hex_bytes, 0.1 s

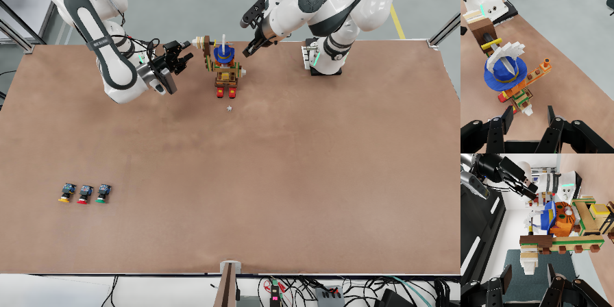R -180 647 675, 78 -1 63, 0 100 1, 56. L 63 649 678, -36 83 42, 65 -10 75, 55. Camera 928, -2 94 33, 100 2 0

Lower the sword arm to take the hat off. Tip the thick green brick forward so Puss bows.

8008008008008008005EB7B77EB82D846851784651
